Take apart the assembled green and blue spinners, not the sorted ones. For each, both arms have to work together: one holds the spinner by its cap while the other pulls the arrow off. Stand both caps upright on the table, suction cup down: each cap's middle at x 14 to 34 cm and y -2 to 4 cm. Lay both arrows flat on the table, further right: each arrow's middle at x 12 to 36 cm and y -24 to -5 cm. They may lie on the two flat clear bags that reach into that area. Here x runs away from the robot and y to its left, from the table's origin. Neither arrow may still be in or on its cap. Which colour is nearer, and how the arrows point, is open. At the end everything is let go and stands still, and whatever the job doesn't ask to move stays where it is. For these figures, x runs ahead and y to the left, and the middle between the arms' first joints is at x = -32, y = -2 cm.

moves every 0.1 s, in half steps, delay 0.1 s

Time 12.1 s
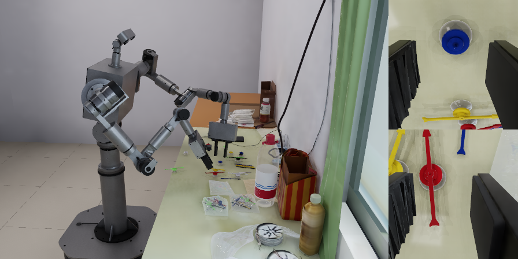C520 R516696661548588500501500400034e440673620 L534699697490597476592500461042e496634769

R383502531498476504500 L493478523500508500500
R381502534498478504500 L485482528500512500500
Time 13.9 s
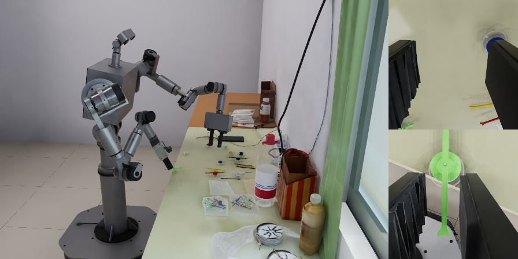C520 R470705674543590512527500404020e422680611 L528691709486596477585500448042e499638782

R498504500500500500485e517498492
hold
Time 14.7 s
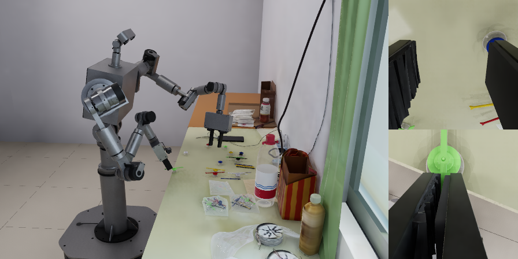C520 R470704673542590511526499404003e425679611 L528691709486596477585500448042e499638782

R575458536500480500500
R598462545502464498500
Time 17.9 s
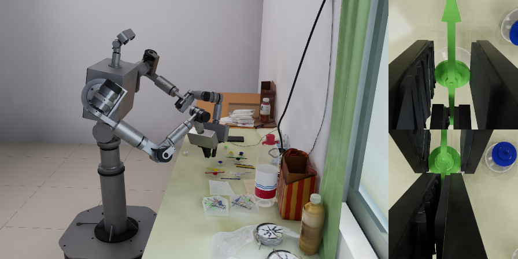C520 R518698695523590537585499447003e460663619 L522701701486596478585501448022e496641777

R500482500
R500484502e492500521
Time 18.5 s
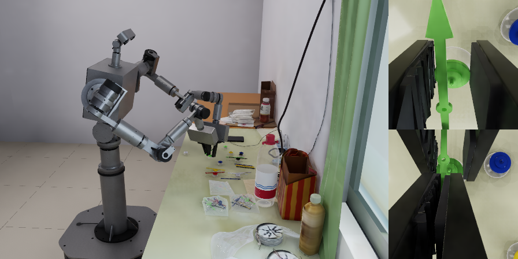C520 R518694696523590537585500447003e459662623 L522701701486596478585500448022e496641777

hold
R492498485 L508492513
R483494472 L515484526
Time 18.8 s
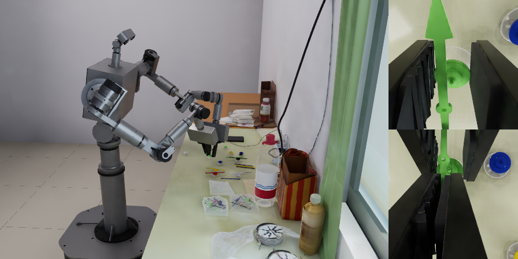C520 R517693696523590537585500447003e459662622 L522701702486597478585500447022e496640777

R474494451500502500500 L544486519500488500500
R466492431500504500500 L569490508500478500500
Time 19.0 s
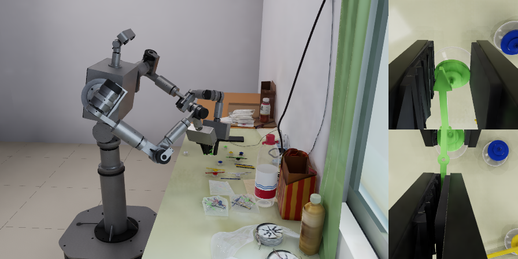C520 R515693692524590537585499447003e458664620 L525700705486597478586500449022e497640779

R504500447500522500500e475518491 L576498497500474500500
R545508471500538500500e484506520 L577506489500472500500
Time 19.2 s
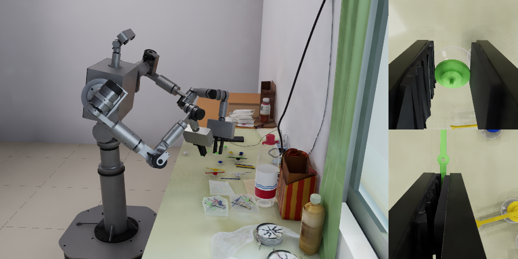C520 R513692684525590536583499444003e455666616 L533700705488597477590501457022e498636777

R561512487500554502500 L545520493500484500500
R574514492500568500500 L512532497
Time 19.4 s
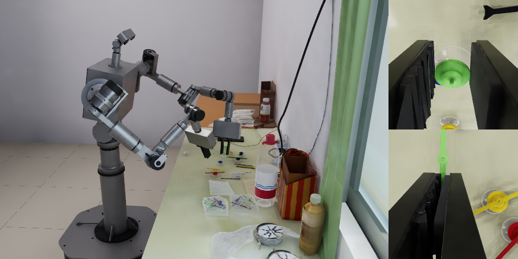C520 R519693682531590531571500430003e454667619 L541701704491597476594500466022e499632774

R576512495500570500500 L500530500
R574514496500570500500 L498522500
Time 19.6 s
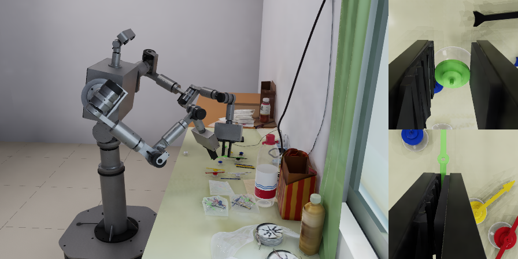C520 R528695680538590521549500413003e455665624 L542704704491597476594500466022e498632772

R568526496500562500500 L500510500500500500514
R560538497500552500500 L500504500500500500514
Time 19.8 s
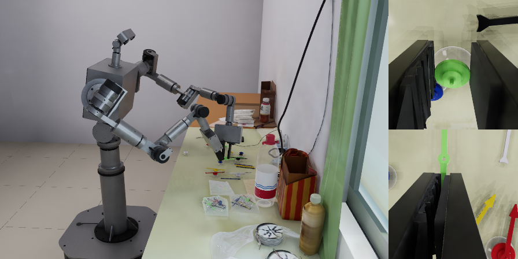C520 R536697679543590510523500403003e456662630 L542706704491596475594501466027e498632772

R532542498500528500500
R504540502
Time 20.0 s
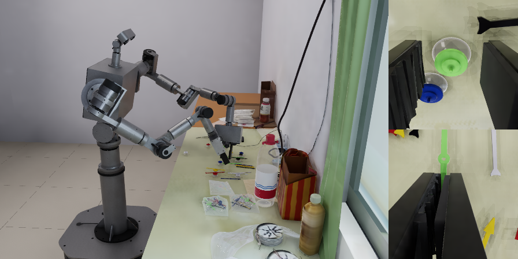C520 R542701679544590503507500400003e458659633 L542706704491596475594501467035e498633772

R498532498
R498524498
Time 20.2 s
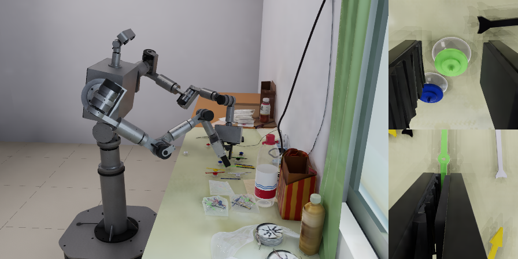C520 R542705679544590503506500400003e457660633 L542706704491596475594501467035e498633772

R500512500498500500517
R500504500498500500517
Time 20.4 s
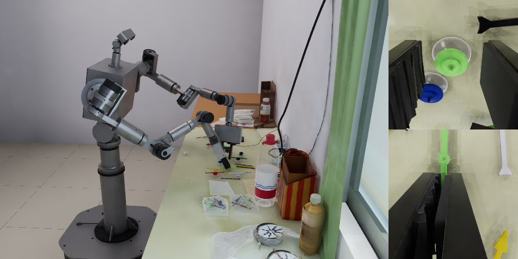C520 R542707679544590503506500400010e457660633 L542706704491596475594501467035e498633772

hold
hold
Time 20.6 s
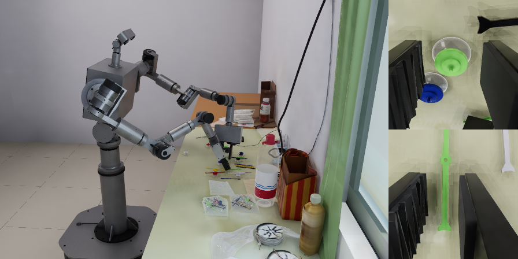C520 R542708679544590502506500400019e457660633 L542706704491596475594501467035e498633772

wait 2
R500486500 L500486500
R500470500 L500472500
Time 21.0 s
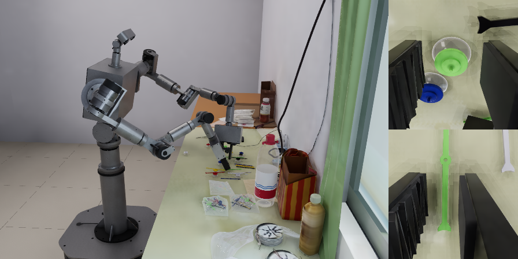C520 R542707679544590502506500400019e457660633 L542706704491596475594500466035e498632772

R495448494 L499450506
R490430487 L497430512
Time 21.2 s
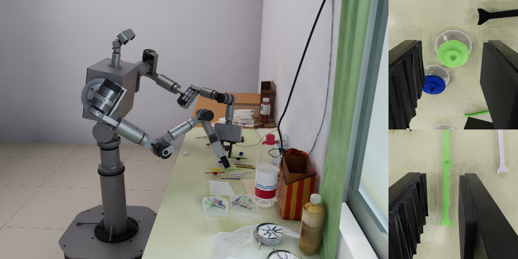C520 R541703679543590502506499400019e458659634 L541702704491597476594501466035e499632773

R474436469502500500526 L496436537500500498510
R458450448502500500526 L490448557500500498510
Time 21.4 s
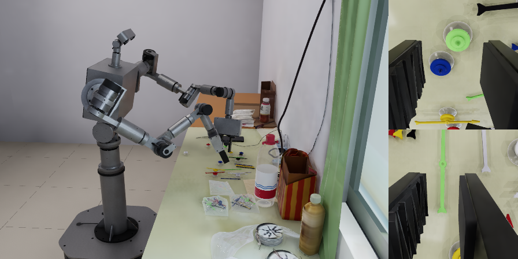C520 R539695677544590502506500400030e458659633 L541694706491597476594500466039e501632777

R467470457 L494470549
R481482474 L495482531
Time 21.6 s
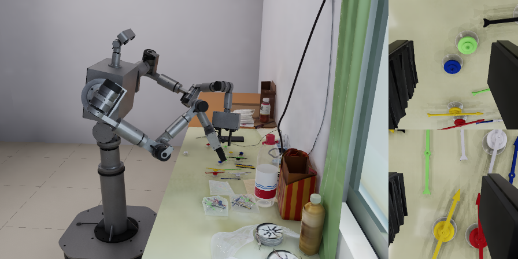C520 R535691671544590502505500400045e457661630 L540689713492597476594500466045e502633783

R490492487 L498492516
L500498504
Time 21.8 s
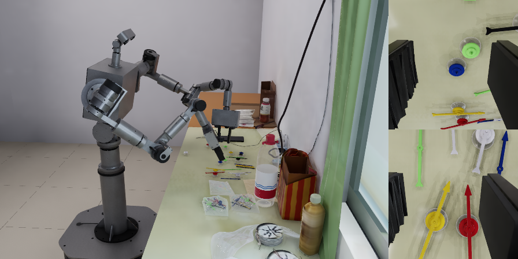C520 R533689669544590502505500400045e457662629 L539688715492597476594500466045e503634786

hold
hold
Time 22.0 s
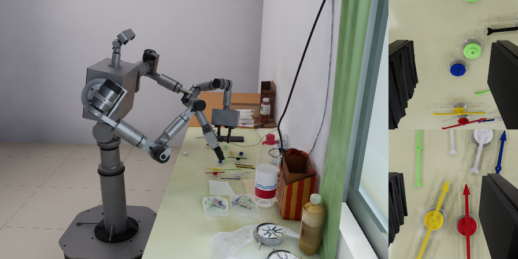C520 R533689669544590502505500400045e457662629 L539687715491597476594500466045e503634786

hold
hold
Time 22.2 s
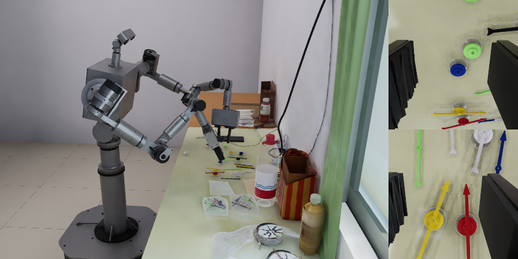C520 R533689669544590502505500400045e457662629 L539688715491597476594500466045e503634786

hold
hold
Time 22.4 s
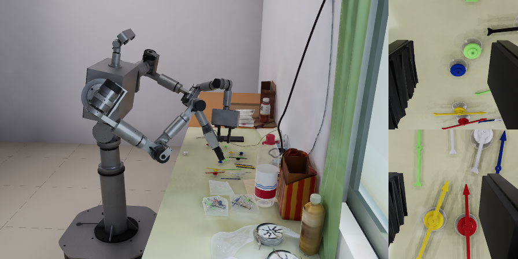C520 R533689669544590502505500400045e457662629 L539688715491597476594500466045e503634786

hold
hold
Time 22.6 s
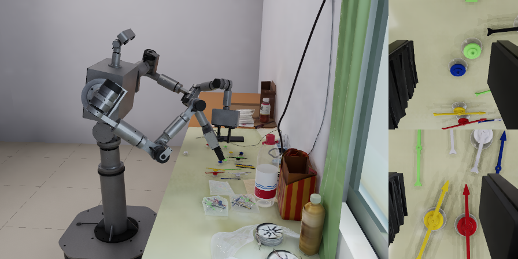C520 R533689669544590502505500400045e457662629 L539688715491597476594500466045e503634786

hold
hold
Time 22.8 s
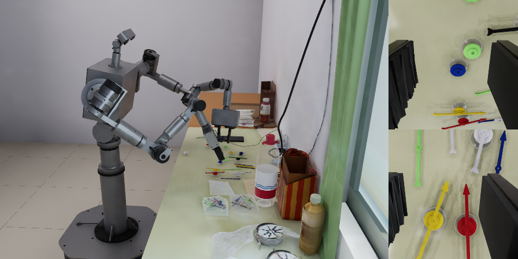C520 R533689669544590502505500400045e457662629 L539688715491597476594500466045e503634786

hold
hold
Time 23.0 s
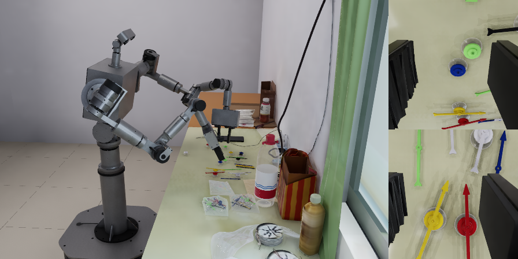C520 R533689669544590502505500400045e457662629 L539688715491597476594500466045e503634786

done
